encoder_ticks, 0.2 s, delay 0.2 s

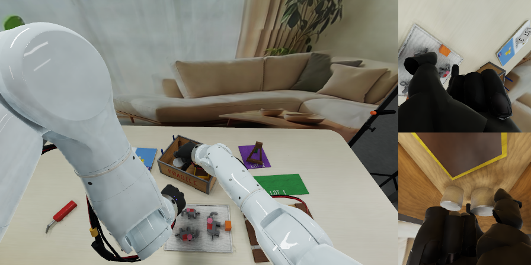R joints -51 -92 55 -44 -85 -22 10, 570 65 33, -14 39 -91, -94 -33 1, 60, tips -23 -116 201, -20 -188 197, -20 -127 109, -5 -129 101, 11 -125 93. L joints -25 -100 71 -123 -61 41 39, 319 93 89, -17 9 -98, 98 -2 -17, 36, tips -28 113 191, -29 158 187, -33 122 110, -15 126 104, -3 128 97. Camera 82 -11 704, 72 1 -70, 0 -100 -1
1463,997,2671,1551,1082,1800,2166,60,-23,-116,201,-20,-188,197,-20,-127,109,-5,-129,101,11,-125,93,1765,908,2861,645,1352,2516,2490,36,-28,113,191,-29,158,187,-33,122,110,-15,126,104,-3,128,97

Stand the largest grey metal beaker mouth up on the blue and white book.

1468,987,2665,1577,1076,1806,2148,63,-22,-117,201,-19,-187,197,-20,-127,109,-5,-129,101,11,-125,92,1765,908,2861,645,1352,2516,2490,40,-28,113,191,-29,158,187,-33,122,110,-15,126,104,-3,128,97
